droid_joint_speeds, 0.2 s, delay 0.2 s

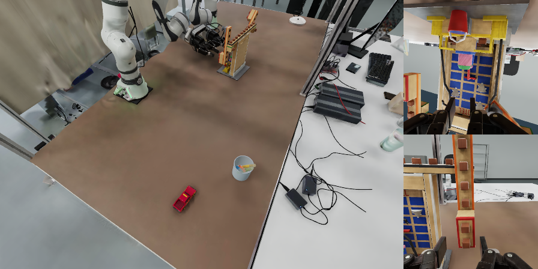R joints 68 18 6 -136 -93 104 151, 368 -115 179, 97 -13 -22, -12 -99 4, 52. L joints -51 27 -19 -145 137 94 7, 366 65 143, 92 -40 -4, 39 91 -11, 24. Camera 850 -1135 850, -29 50 -82, 87 49 -1

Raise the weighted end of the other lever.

[-0.08, 0.00, 0.07, 0.00, -0.01, -0.02, 0.00, 0.40, 0.02, 0.04, 0.05, 0.10, 0.08, 0.06, 0.02, 0.72]
